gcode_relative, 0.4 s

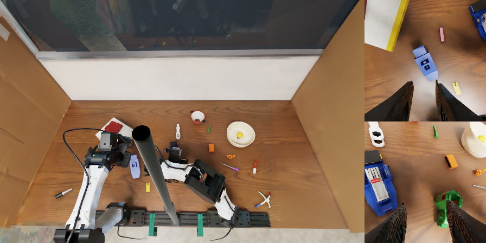R 270 -31 91, 64 -47 -61, -27 -88 39, 51. L 243 242 202, 40 -7 -91, -24 -97 -3, 26. Camera -91 -44 1017, 55 2 -83, 1 -100 -1

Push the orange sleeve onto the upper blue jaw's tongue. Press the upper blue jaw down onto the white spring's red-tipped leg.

T1 G91 G1 X33.1 Y-54.4 Z3.6 A-1.8 B30.3 C11.7 S63.8
T2 G91 G1 X-9.3 Y15.3 Z-48.0 A0.6 B-1.7 C-20.1 S44.0
